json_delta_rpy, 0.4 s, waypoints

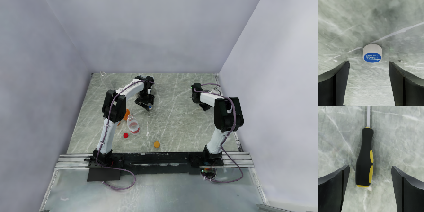R 379 -374 50, 28 -75 -60, -94 -35 1, 63. L 376 52 32, -2 0 -100, 87 -49 -1, 59. Camera -124 8 855, 52 -3 -85, -2 -100 2

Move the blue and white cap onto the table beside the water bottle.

{"right": {"position": {"x": -0.3, "y": 0.0, "z": -0.1}, "rotation": {"roll": 0.1, "pitch": 0.0, "yaw": 0.1}, "grip": 0.69}, "left": {"position": {"x": 6.4, "y": -3.9, "z": -8.5}, "rotation": {"roll": 0.1, "pitch": -0.7, "yaw": 0.0}, "grip": 0.66}}
